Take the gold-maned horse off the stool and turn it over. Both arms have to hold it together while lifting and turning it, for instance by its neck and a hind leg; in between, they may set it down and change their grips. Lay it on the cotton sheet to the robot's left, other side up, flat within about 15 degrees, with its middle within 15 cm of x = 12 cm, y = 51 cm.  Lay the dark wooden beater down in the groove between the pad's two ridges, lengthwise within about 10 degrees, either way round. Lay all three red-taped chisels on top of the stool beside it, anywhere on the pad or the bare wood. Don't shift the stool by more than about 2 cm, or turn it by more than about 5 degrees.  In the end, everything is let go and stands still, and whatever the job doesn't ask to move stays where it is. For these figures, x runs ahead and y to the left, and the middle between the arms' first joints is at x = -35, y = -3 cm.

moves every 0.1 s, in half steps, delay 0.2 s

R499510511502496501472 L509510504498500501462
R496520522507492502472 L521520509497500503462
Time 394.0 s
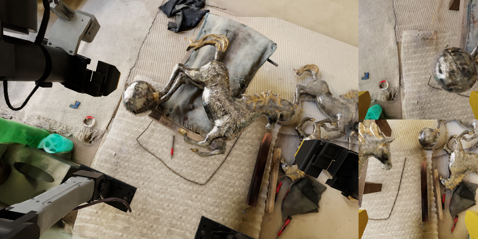C575 R577593257515588545593502464094 L453595303521587545592497462094

R491534536515486508486 L539536514493500506483
R484540540520482513500 L553544519492500508500
R476546542531480521500 L569550517493498512500
R473548538540480524500 L579550516495496518500
R470546533548480531500 L592546512496494524500
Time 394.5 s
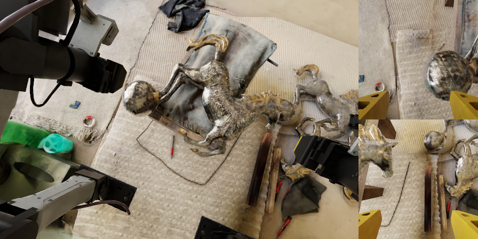C575 R577603264509585552595509470067 L463601305520589541590499457057

R464544528551480536500 L600540510500492529500
R463534523554480537500 L602524510505492532500
R460528519554480539500 L596506509511492532500
R460516513554480537500 L580500511514492529500
R461510509550482538500 L566502515516492527500
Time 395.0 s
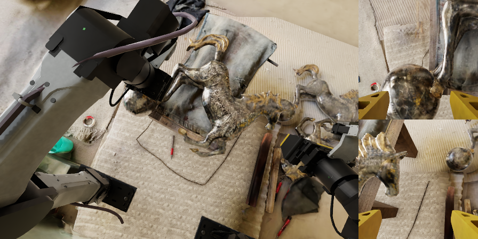C575 R577617270492565575593532483067 L486611304504594534586514451057

R464502506545484535500 L537510521515492517500
R466498503542486534500 L518518526513492509500
R469494500538488531500 L504508522511494503500
R470496498532490533500 L497506513507496504500
R474494497527490530500 L496506509505496505500
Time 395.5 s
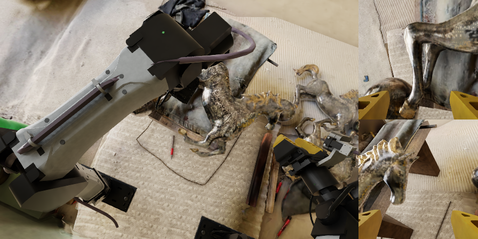C575 R574623272479539590588548500067 L495614306493592538585526453057

R476496496522492529500 L498506507
R480500495518492528500 L500506506
R482506495514492529500 L499504504
R484506496512492528500 L499504504
R486506495511494526500 L501504502
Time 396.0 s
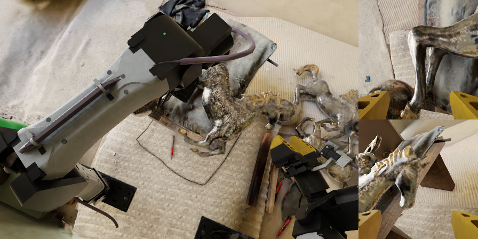C575 R572623272474519595584554512067 L494614307492591540585527455057

R486506495509494525500
R488508495507494525500
R489508497506494523500
R491508496506494523500
R491510498504496524500
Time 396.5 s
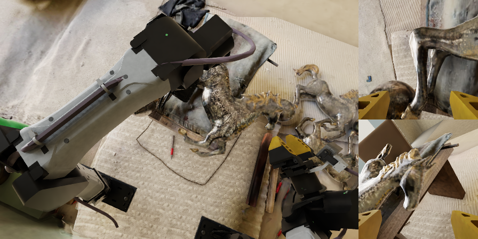C575 R571623273472506596580557520067 L494615307490591540585529456057

R489510499502496522500
R490510501499496521500
R491508505501496518500
R488506516500496515500
R482508526498496515500
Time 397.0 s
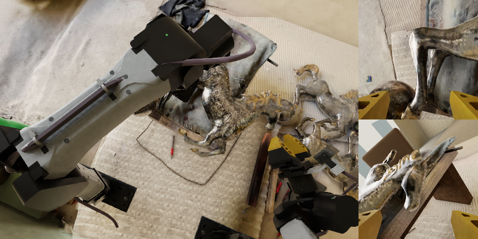C575 R571624273472499596577560523067 L494615307490591540585529456057

R487504520498498509500
R497500513498500507500
R504496507
R502496506
R502494506
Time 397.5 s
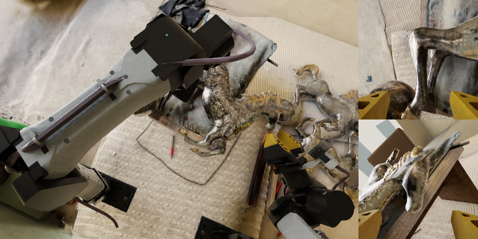C575 R569626275469499595573564524067 L494615307490591540585529456057

R502494506
R502494506
R504494505
R503494503
R503494503
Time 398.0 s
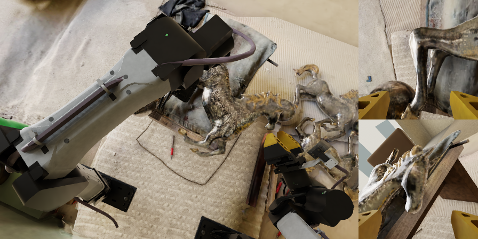C575 R568626276469499595572566524067 L494615307490591540585529456057

R503494503
R503496503
hold
hold
hold
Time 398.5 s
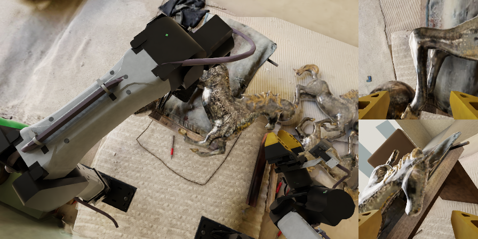C575 R569625276469499595572565524067 L494615307490591540585529456057

hold
R494500514 L500514506
R488498530 L499530513
R485498543 L494544516
R488498549 L490546517
R495500543 L488538516
R499500535500506500500 L483528515
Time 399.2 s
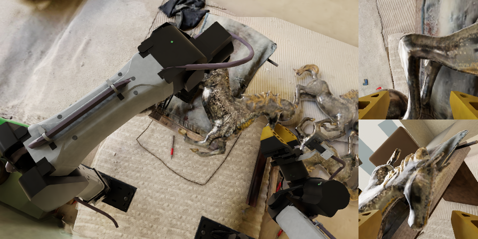C575 R565625282466499594572565527067 L496622309491591541585528456057

R503502520500506500500 L484514511
R505502509 L488504508
R505500503 L491496506
L491496505
L491496505
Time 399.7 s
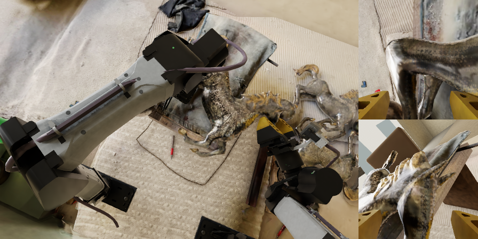C575 R565625287468499595572565525067 L495626310490591541585529455057

L491496505
L493494504
L497494503
L500494500
L500494500
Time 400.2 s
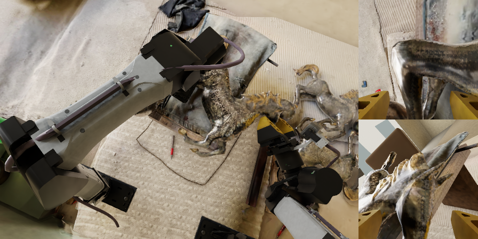C575 R565625287469499595572565524067 L494626311490591540585529455057

L500494500
L500494500
L500494500
L500494500
L500494500
L500494500
L500494500
L500494500
L500494500
L500496500
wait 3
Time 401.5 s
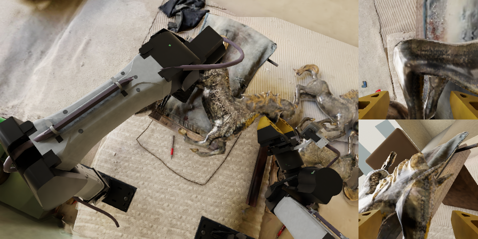C575 R565625287469499595572565524067 L494626311491591540585528455057

hold
R500500500500500500460 L500500500500500500460
R500500500500500500460 L500500500500500500460
R502504499498502501460 L500500500500500500465
R495502497499498498472 L505498503501498496479
R495500497501498498474 L507498502502492493481
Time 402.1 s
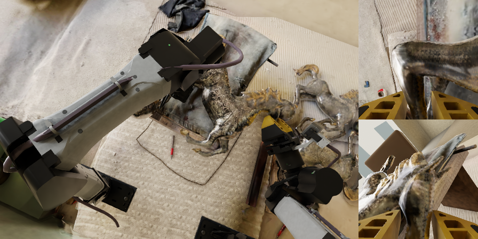C575 R566625287471499596572566523027 L493626311490591539582530451021

R495500497501498498474 L507498502502492493481
R495502497499498498474 L505498503500492494481
R495502497 L505498503500492494490
R495500497 L505498503500492494490
R495500497 L505498503500492494490
R495500497 L505498503503492495490
R495500497 L505498503503494495490
R495500497 L505498503501494496490
R495500497 L505498503501494496490
R495500497 L505498503503494495490
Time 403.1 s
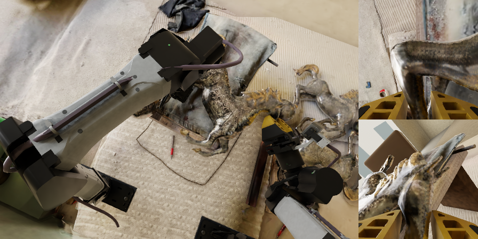C575 R566625287471499596572566522027 L493626311490591539582530451020

R494488502 L499486502501496498490
R493474504500500500490 L493474504500500500490
R474452511 L476452511
R460430519 L463430523
R447416527511504493490 L452420536509504494490
R439412529516504489490 L445418542512506491490
R446424523516502491490 L449428535514506492490
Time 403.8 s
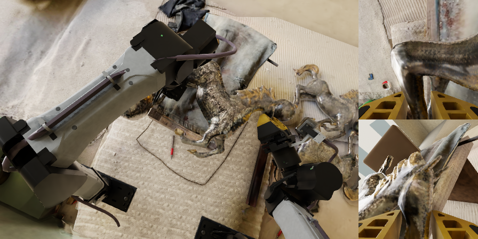C575 R560622289470505595570569518027 L487622311487593534582529451020

R437424521518500489490 L441428528518504489490
R429420519519500487490 L433430529519504487490
R434426518519500485490 L438434525519504487490
R429432515518500481490 L433448520521504484490
R425442512517498479490 L429464519518504481490
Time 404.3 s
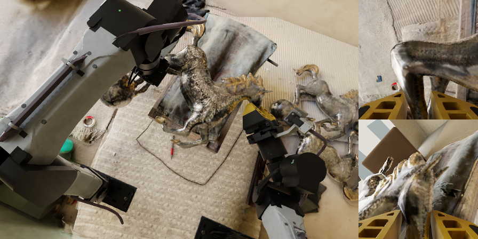C575 R548614293473503596573566518027 L475616317492594534583526450020

R430450509514498482490 L433470514516504483490
R427448507515498477490 L433472514518504481490
R423446506515498473490 L432478516518504476490
R429450507514498475490 L437476513517504479490
R427450505515498473490 L439480510518502476490
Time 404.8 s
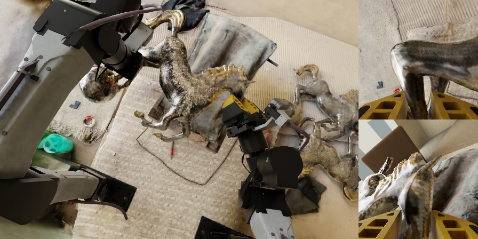C575 R533607296475503597581555520027 L461618321505593537585516450020

R422450505514498469490 L437488513519502472490
R430454502513498472490 L445488511518502476490
R428454501512498470490 L447490510517502472490
R424454502513498465490 L445496513519500470490
R430458502512498468490 L451494509517500472490
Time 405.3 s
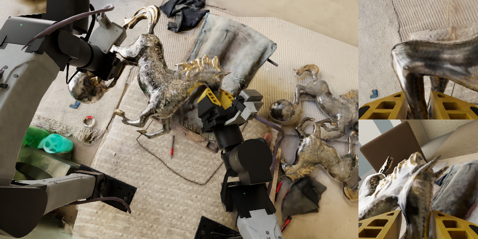C575 R520602298475504597588542521027 L450623323518590540586505450020

R426460503512496468490 L450498507517498471490
R421462507511496464490 L448506508516496467490
R431468506510496468490 L454504506513496472490
R429472505509498466490 L458510505512496470490
R424474504508500462490 L458518507511498466490
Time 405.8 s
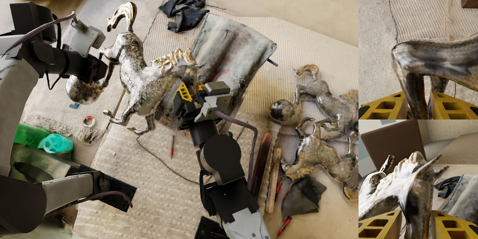C575 R504595298473505596594522525027 L440628324535582545586490451020

R433480504508500467490 L466522505506498469490
R431486504507500465490 L469530502503500466490
R426486503508500461490 L471536502504500462490
R432488502507500463490 L475532501503498466490
R430492500507500463490 L477534498503498464490
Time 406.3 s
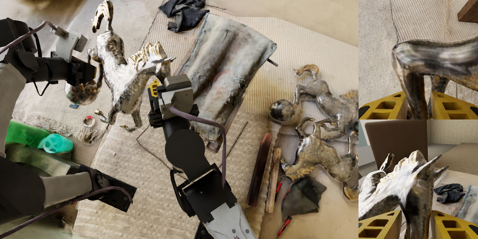C575 R488590299473507596596501527027 L431634326550570551584476451020

R423490500508500461490 L477534498504498460490
R432492502507498463490 L481530497503498464490
R429496499507498463490 L482534495502498462490
R425496498508498461490 L484536494502498460490
R431496496507500463490 L486530494502498462490
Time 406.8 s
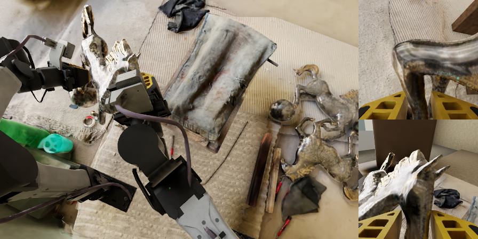C575 R473589300473510596594482529027 L426642328560559554579463452020

R426502495506500461490 L487536489502498460490
R422502494507500459490 L489536491503498458490
R430502494508500462490 L491530490502498460490
R428510493508498462490 L493532489503500458490
R426510493508500461490 L494532491505500457490
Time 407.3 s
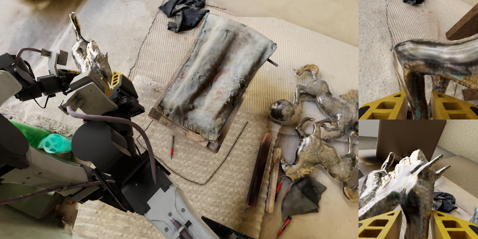C575 R459591300472514595588465531027 L421651328568547556573450453020

R430508494509500464490 L493522498508498461490
R441512495508500469490 L494518500509498464490
R453512496510502475490 L499508502510500468490
R460512496508502477490 L501504504512500468490
R472506495507504481490 L502496501511500472490
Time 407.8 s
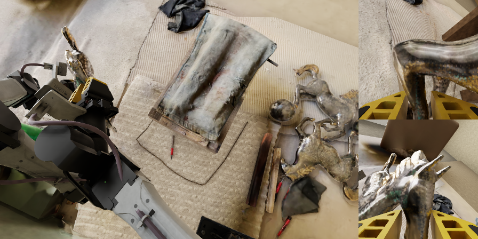C575 R445596299472518594579449533027 L418662327574537557565439455020

R482506496506504486490 L504490501511498478490
R491506498508506490490 L505486503511498480490
R496510499506506492490 L505488503512498482490
R499512498506506492490 L508492500509500481490
R501514498505506495490 L510494497507500481490
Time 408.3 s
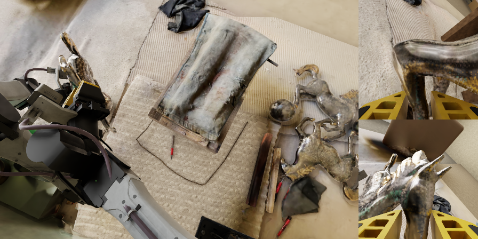C575 R441599298471518594575444534026 L417666327575533557562437454020

R506522498503508495490 L510500497508500483490
R508528500501508496490 L511506495506500484490
R508530500501508496490 L511508495504500484490
R510530499501510496490 L512508492504500484490
R511530501499510496490 L512508492504500484490
